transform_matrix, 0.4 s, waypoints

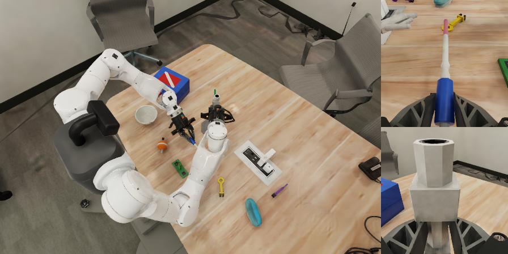R 550 12 218, 62 71 -34, 75 -66 0, 22. L 387 -3 66, 1 -80 -60, -100 -1 0, 18. Camera 44 -447 1146, 31 41 -86, 79 -61 0
right matrix: 0.227 0.755 0.616 0.550 0.260 -0.656 0.709 0.012 0.939 0.000 -0.345 0.218; gripper: 0.022
left matrix: 0.011 -1.000 0.007 0.387 -0.597 -0.013 -0.802 -0.003 0.802 0.004 -0.597 0.066; gripper: 0.018

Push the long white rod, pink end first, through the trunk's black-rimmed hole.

right matrix: 0.225 0.755 0.617 0.549 0.259 -0.656 0.709 0.012 0.939 0.001 -0.343 0.218; gripper: 0.000
left matrix: 0.011 -1.000 0.022 0.387 -0.592 -0.024 -0.806 -0.002 0.806 -0.005 -0.592 0.071; gripper: 0.001
